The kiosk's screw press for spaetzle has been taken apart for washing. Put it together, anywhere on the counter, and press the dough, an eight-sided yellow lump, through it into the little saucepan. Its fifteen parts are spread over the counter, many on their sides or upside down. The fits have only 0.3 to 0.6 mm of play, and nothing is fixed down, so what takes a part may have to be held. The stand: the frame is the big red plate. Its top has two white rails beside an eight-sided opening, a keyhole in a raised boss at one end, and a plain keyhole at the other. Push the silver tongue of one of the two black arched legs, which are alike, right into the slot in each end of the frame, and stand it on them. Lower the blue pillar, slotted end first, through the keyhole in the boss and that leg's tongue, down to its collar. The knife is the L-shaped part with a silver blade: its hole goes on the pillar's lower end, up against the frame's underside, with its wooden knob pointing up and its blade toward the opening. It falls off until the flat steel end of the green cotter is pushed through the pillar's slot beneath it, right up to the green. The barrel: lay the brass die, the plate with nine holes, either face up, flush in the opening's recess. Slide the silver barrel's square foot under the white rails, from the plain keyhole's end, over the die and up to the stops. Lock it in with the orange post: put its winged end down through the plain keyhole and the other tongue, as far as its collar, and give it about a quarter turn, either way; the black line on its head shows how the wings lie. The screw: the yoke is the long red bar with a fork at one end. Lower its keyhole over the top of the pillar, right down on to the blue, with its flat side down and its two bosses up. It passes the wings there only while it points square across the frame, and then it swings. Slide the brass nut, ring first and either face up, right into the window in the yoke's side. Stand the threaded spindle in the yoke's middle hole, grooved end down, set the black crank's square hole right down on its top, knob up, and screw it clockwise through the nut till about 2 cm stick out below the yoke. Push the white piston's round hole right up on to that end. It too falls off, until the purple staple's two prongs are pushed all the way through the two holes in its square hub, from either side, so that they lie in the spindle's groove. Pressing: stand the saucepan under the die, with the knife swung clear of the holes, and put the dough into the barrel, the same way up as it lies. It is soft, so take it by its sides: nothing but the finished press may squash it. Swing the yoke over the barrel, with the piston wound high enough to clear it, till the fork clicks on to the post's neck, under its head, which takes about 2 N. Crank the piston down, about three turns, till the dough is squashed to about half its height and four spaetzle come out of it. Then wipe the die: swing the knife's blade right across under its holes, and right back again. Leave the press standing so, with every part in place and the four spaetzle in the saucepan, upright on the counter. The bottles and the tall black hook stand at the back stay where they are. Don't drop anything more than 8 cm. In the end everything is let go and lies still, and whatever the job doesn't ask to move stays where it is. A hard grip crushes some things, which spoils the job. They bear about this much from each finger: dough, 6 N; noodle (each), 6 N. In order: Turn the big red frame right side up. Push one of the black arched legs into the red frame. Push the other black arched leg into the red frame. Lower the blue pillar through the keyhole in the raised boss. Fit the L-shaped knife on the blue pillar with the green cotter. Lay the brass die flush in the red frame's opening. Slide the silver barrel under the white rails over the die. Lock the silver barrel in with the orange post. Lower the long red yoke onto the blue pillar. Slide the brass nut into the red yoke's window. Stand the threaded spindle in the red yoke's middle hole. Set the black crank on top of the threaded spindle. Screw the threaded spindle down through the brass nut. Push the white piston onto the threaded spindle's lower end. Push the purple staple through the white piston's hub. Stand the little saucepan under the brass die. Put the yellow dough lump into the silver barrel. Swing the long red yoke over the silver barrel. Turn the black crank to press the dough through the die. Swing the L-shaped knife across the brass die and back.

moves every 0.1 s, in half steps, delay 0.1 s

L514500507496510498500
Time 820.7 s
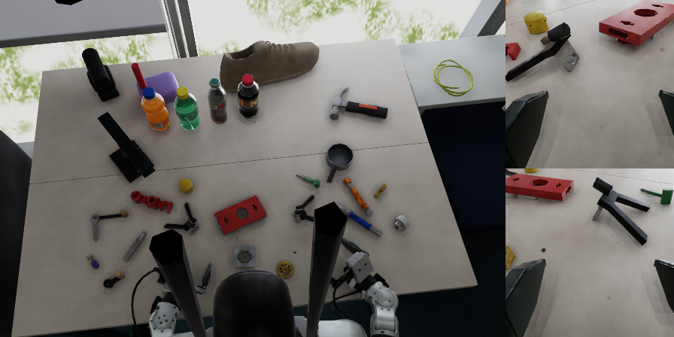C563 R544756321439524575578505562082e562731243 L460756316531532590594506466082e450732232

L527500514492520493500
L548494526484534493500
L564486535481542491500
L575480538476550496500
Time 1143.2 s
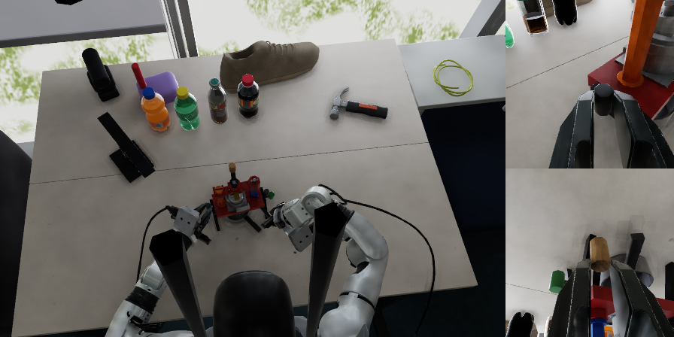C563 R511749339476594526422498437013e555703306 L469745347548526584587500450013e430726267

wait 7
R494498496494510498490
R489492491488520497490
R477492484488540499490
R469494482492552503490
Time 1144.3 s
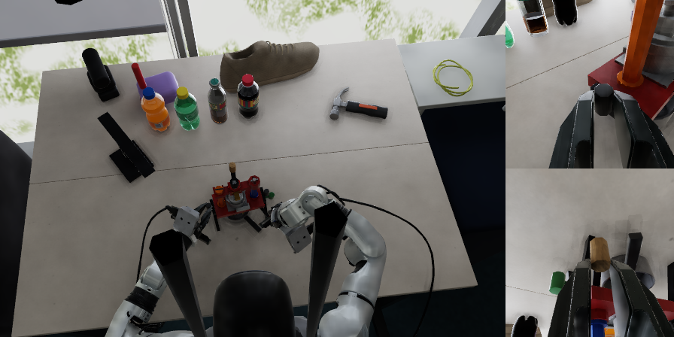C563 R509749338481595524417498445013e553703307 L469745347548526584587500450013e430726267

R461496481496562504490
R457496483498566504490
R455494487498568504490
R456494493498568504490e457492513
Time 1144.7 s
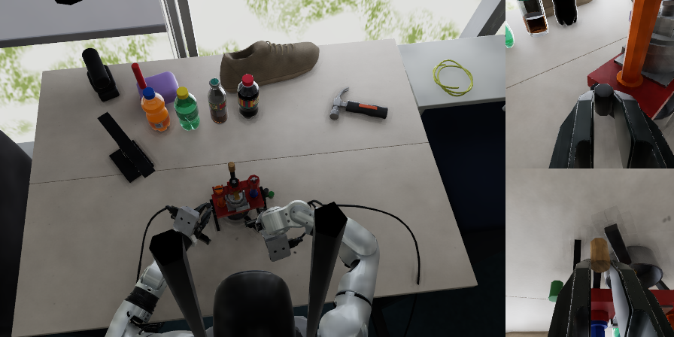C563 R503749335492595530402498479013e549704308 L469745347548526584587500450013e430726267

R456494499498568506490e451482516
R456496501500568504490
R459494507500566504490
R463494511500562502490
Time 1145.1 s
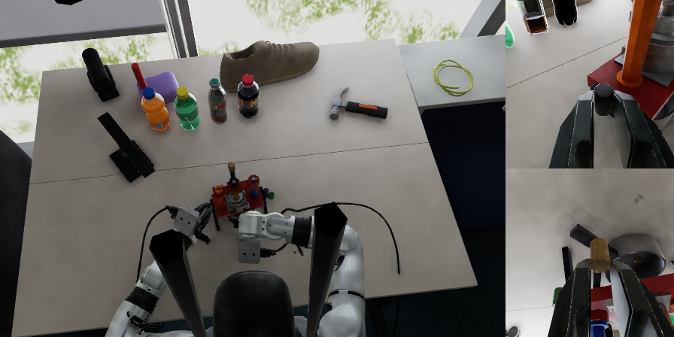C563 R495749335503595530402497518013e540704310 L469745347548526584587500450013e430726267

R471494514502550502490e446474504
R475494514502542502490e452470502
R483494511502532502490
R485496511500526504490
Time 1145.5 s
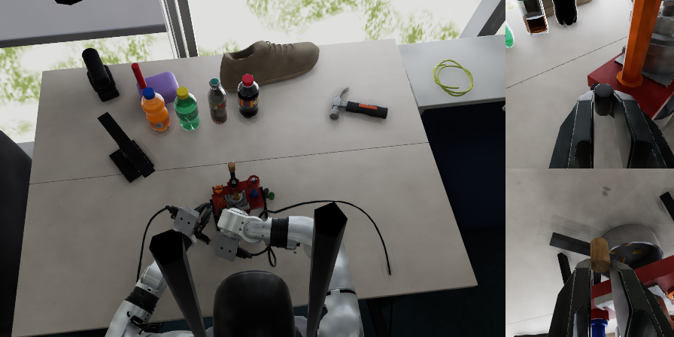C563 R490749336511595529410497543013e531702310 L469745347548526584587500450013e430726267

R493494508502514502490
R496494506502508502490e494484502
R500494504e498484502
R500494504
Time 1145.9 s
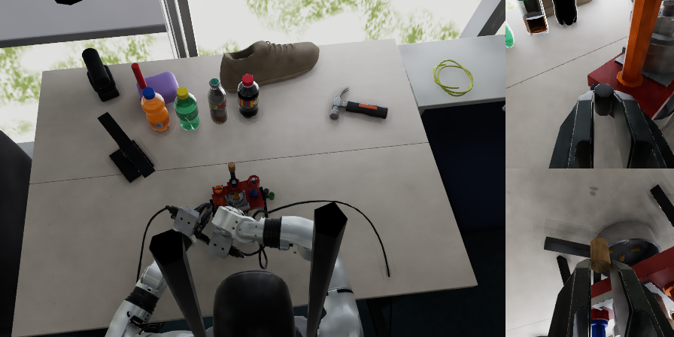C563 R489749337512595529412496548013e528701310 L469745347548526584587500450013e430726267

R500494504
R500494504
R502494504
R500494504
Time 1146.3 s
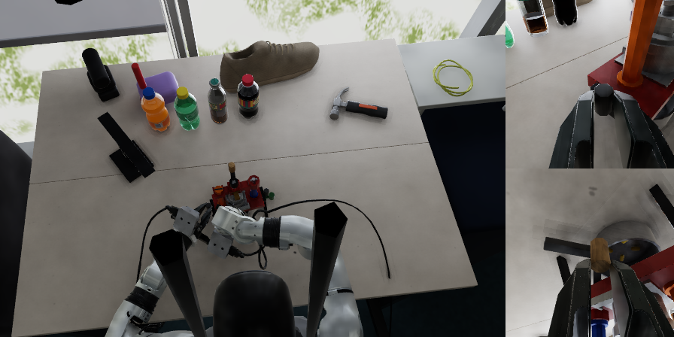C563 R489749337511595529413496549013e528700310 L469745347548526584587500450013e430726267

R500494504
R500496504
R500496502
hold
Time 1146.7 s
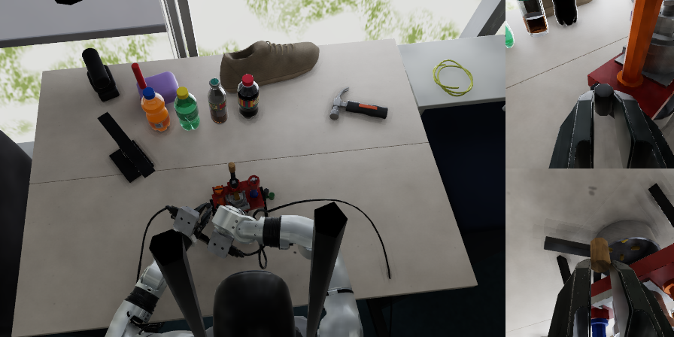C563 R490749337511595529412496548013e530699311 L469745347548526584587500450013e430726267

hold
R508498497498486500490
R517498491496472500490
R527498486496454498490
R533502482496444498490e562468505
R539504485498436498490e568460499
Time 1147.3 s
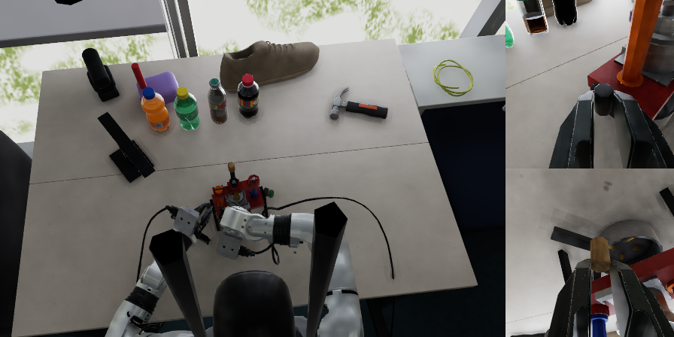C563 R494747336505595530404496529013e536697311 L469745347548526584587500450013e430726267

R545510483496432496490
R545512489496430498490
R547510493496430496490
R546510497498428494490
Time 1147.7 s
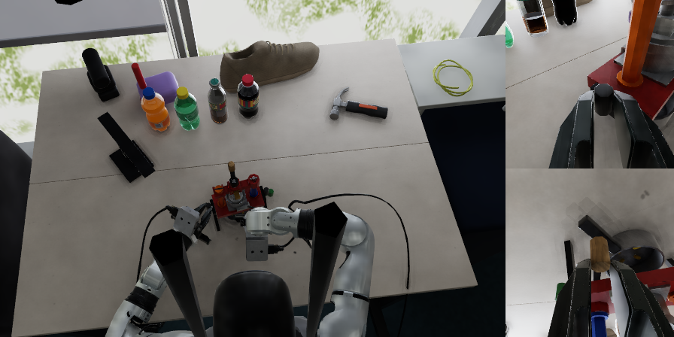C563 R501747335493595529401496490013e547691310 L469745347548526584587500450013e430726267

R546510501498428494490
R544510507498432494490
R541510509496434494490
R535510511496444494490
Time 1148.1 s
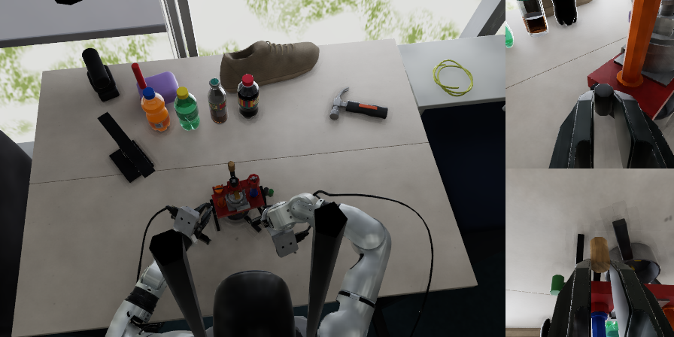C563 R509747338482595525415498448013e552689308 L469745347548526584587500450013e430726267

R531508508496452496490
R524508506496466496490
R518508503496474498490
R512508499496486498490
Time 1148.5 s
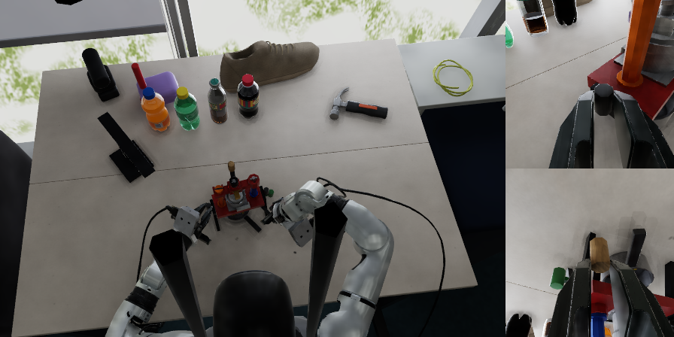C563 R512747340478595521426498433013e553688308 L469745347548526584587500450013e430726267

R508508497496492498490
R504508494
R505508492
R503508492
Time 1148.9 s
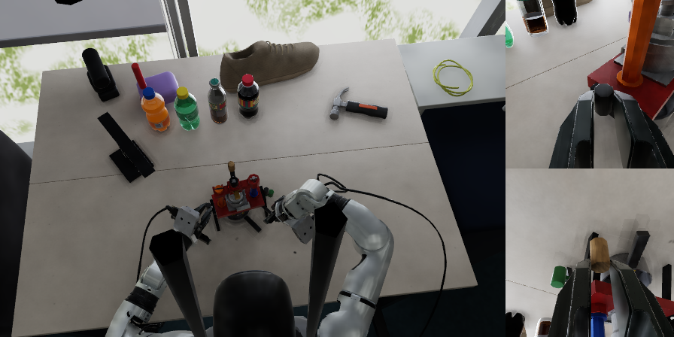C563 R512747340478595520428498431013e553688308 L469745347548526584587500450013e430726267

R503508492
R503508492
R502508494
R502506494
R502506496
R502506496
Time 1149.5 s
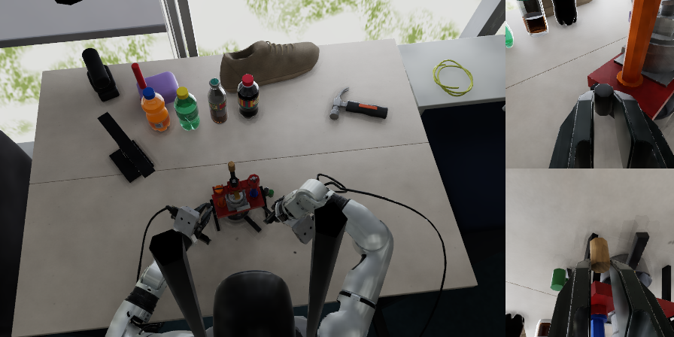C563 R512748340478596520428498431013e553688308 L469745347548526584587500450013e430726267

R502504496
hold
hold
R502502498500500498514 L498500500500500500514
R502502498500500498512 L500500500500500500512
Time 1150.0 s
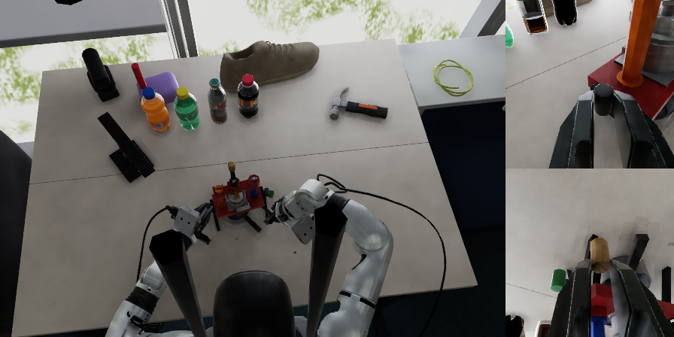C563 R513748340478596519428498431015e553689308 L469745347548526583587500450014e430726267

R500500500500502500509 L500498502500500500509
R491492507 L502496500
R491492507 L502496500
R494494506 L502496500
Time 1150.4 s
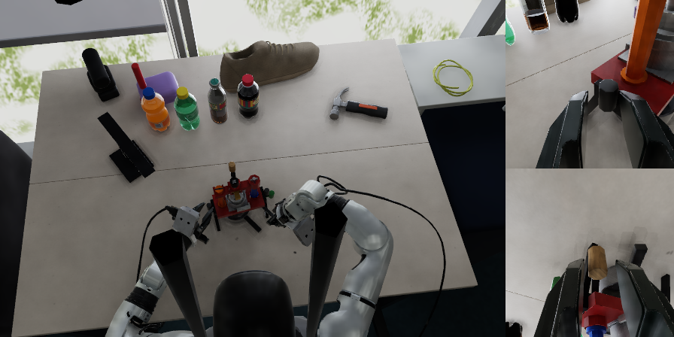C563 R513749339480596518428498431023e553689308 L469746347548527584587500451022e430725267

R496494506 L502496500
R498496504 L502496500
R500484500 L497492490
R502474496 L490488479
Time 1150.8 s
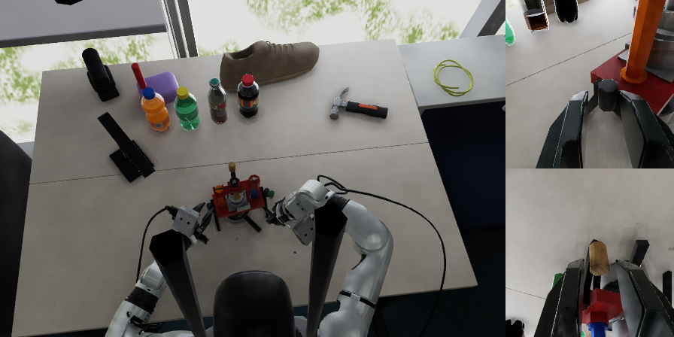C563 R513748340479596519428498431023e553688308 L469746347548527583587500450022e430725266

R507466492 L484482471
R511464491 L482476473
R511462489 L487448491517498493500
R509460485 L492446499519498493500
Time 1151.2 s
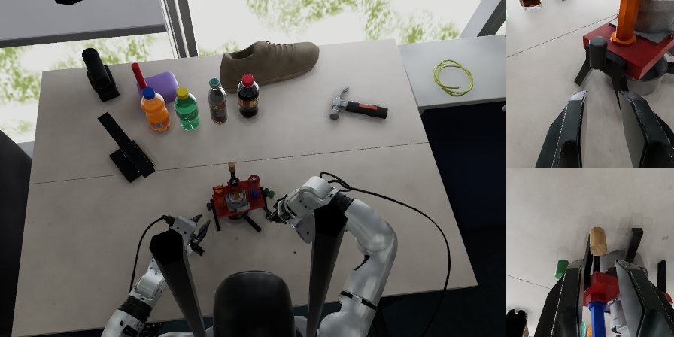C563 R514742339479596519427498431023e555685306 L466749340548534581586498449023e427723262

R510466469498498500520 L494454506516498495500
R510470453498498500520 L495460510514498495500
R506480440498498500529 L497464514514496495500
R503488438496500500519 L497466514512496495500
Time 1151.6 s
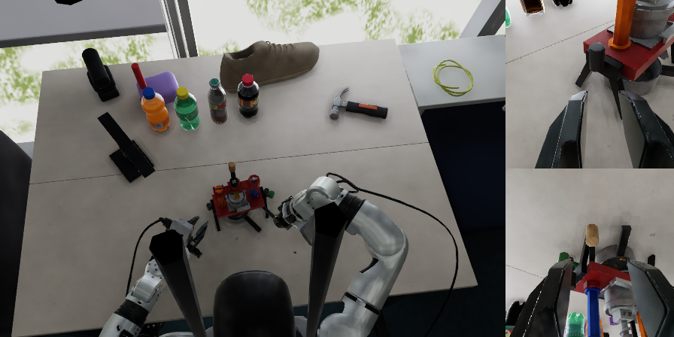C563 R516735333478595520428498431050e558681303 L465747339549532581586498449023e427722260

R502498448496500500510 L497468514512496497500
R503502460 L499468512512498497500
R502504476 L499472512510498497500
R501504488 L499480508508498499500
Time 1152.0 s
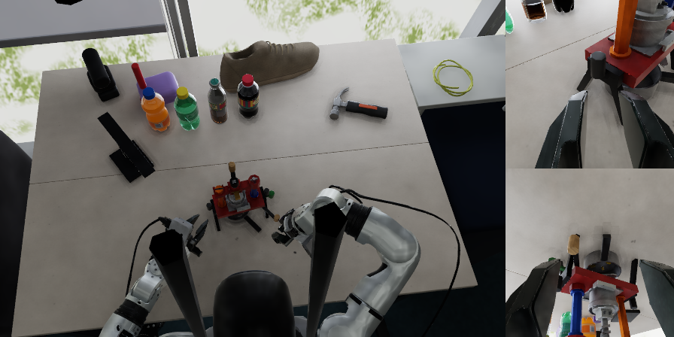C563 R516734326478596520428498431059e562679301 L466744340549529582586499449023e427722260

R502504496 L498490504
R504504498 L500496502
R504504498
R504504498
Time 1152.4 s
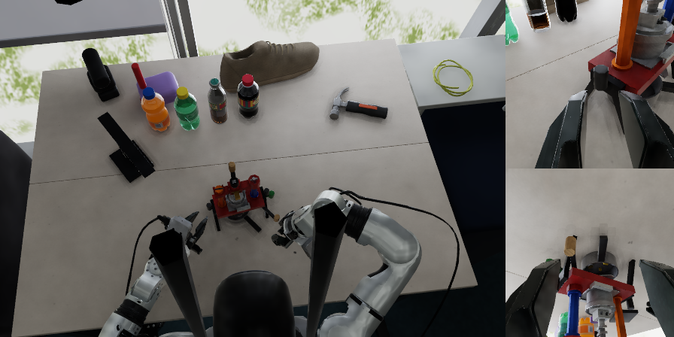C563 R516734326478596520428498431059e562679300 L465743340548527583587499450023e427722261

R504504498
hold
hold
hold
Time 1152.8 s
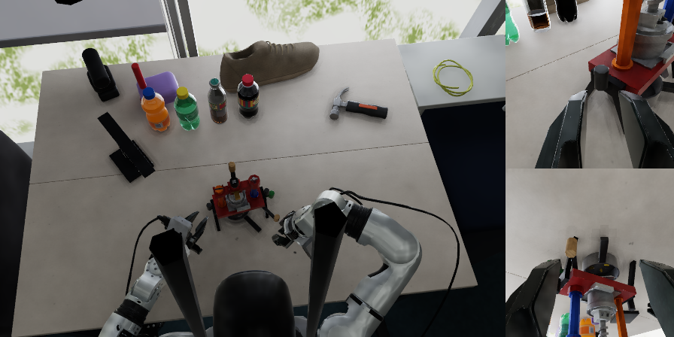C563 R516734326478596519428498431059e562679300 L465743340548527583587499450023e427722261

hold
hold
hold
hold
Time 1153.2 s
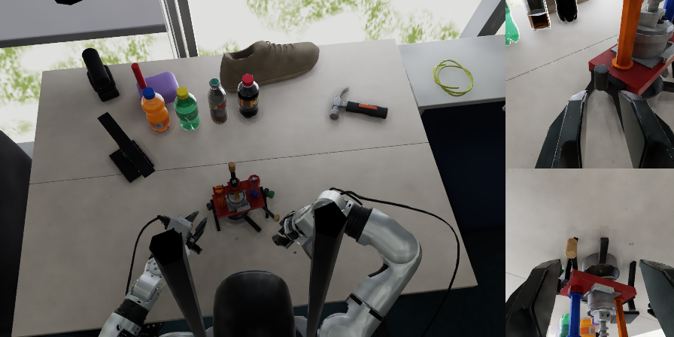C563 R516735326478596519428498431059e562679300 L465743340548527583587500450023e427722261

hold
hold
hold
hold
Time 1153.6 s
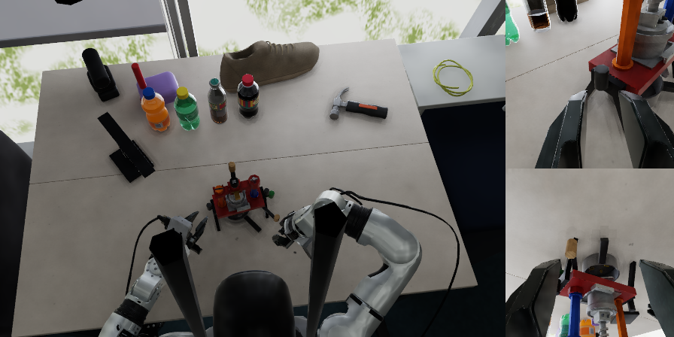C563 R516735326478596519428498431059e562679300 L465743340548527583587500450023e427722261

hold
hold
hold
hold
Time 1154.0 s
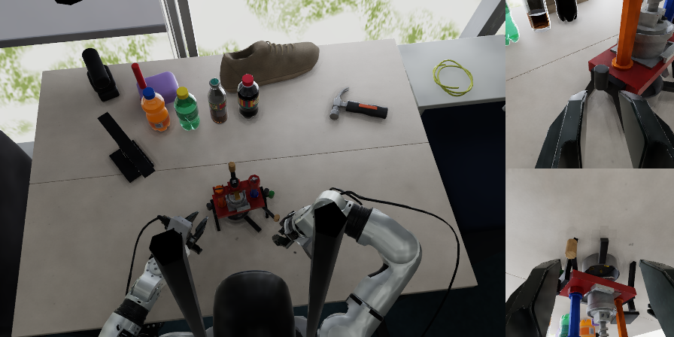C563 R516735326478596519428498431059e562679300 L465743340548527583587500450023e427722261

done
